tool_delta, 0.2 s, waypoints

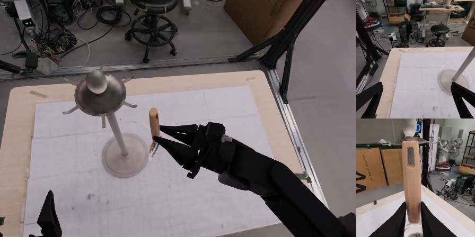R 18 410 157, -93 3 37, 37 3 93, 21. L -235 464 34, -16 36 92, 99 2 16, 99. Camera 711, 11 90 43, 99 -12 0

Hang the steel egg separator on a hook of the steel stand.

R511497505502502500479
